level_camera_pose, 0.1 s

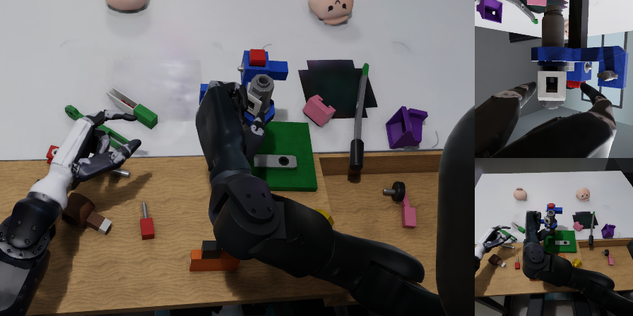R 95 635 500, 56 30 77, -81 1 59, 51, tips -3 89 170, -5 156 186, -16 93 120, -33 96 122, -55 97 120. L -67 691 481, 96 2 27, -27 -15 95, 33, tips 0 109 159, 0 165 168, 8 104 106, 27 105 107, 46 109 110. Camera 849, 11 83 54, 99 -13 0
R524659375556530577419501559051t500500500i500500500m500500500r500500500l500500500 L483673370596502527473485595033t500500500i500500500m500500500r500500500l500500500

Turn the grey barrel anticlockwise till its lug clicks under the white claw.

R524658375557529577420501559056t500501500i500499500 L483672371596502527474486595037t500501500
